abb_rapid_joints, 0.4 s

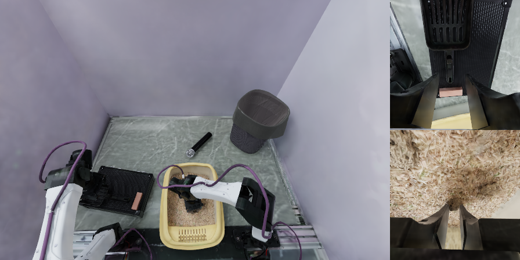R joints 63 109 71 -55 3 52, 120 -27 26, 3 -7 -100, 19 -98 8, 19. L joints 16 61 63 -77 -19 -63, 173 379 186, 16 38 -91, 98 -17 10, 45. Camera -50 -2 858, 63 -4 -78, -3 -100 3
T_ROB_R: MoveAbsJ [63.2,109.3,71.5,-55.4,3.5,52.4], vmax, fine, tool0;
T_ROB_R: g_MoveTo 19.0;
T_ROB_L: MoveAbsJ [15.6,61.0,63.5,-76.8,-18.9,-63.5], vmax, fine, tool0;
T_ROB_L: g_MoveTo 45.1;

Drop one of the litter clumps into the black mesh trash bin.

T_ROB_R: MoveAbsJ [62.9,95.0,68.7,-51.8,3.2,52.2], vmax, fine, tool0;
T_ROB_R: g_MoveTo 0.0;
T_ROB_L: g_MoveTo 45.5;
